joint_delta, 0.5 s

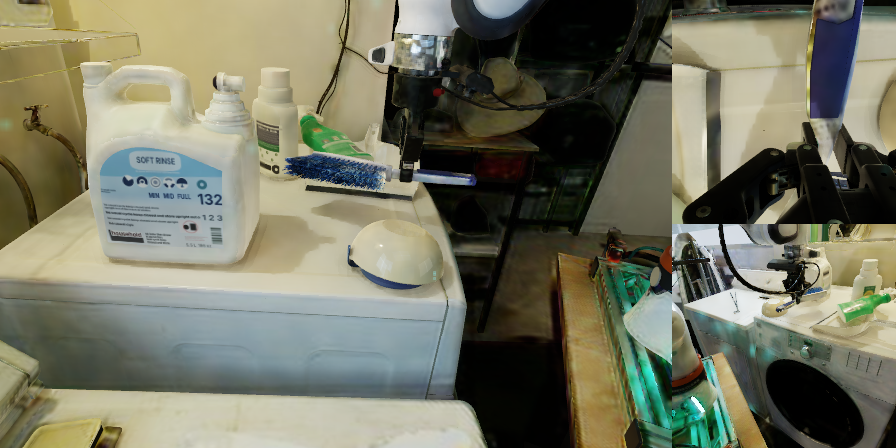R joints 11 -9 -3 -132 1 125 -12, 483 75 99, -2 3 -100, -33 94 3, 18. Camera 336 723 339, 34 -81 -47, -91 -41 5

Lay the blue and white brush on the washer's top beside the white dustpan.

R496649494564493595485482
